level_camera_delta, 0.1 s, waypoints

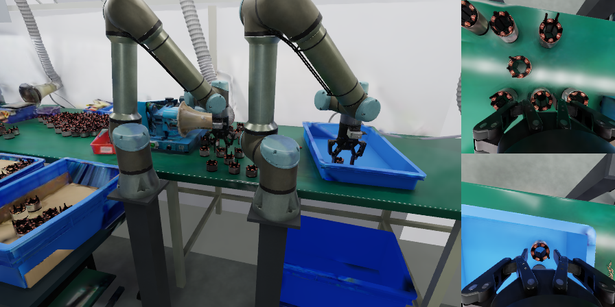R 456 463 977, 0 100 0, -99 0 12, 63. L -46 489 1170, 0 100 0, -99 0 12, 51. Camera 519, 0 40 92, 100 0 0

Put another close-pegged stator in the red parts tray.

R501467500500500500499 L500492501501500500486
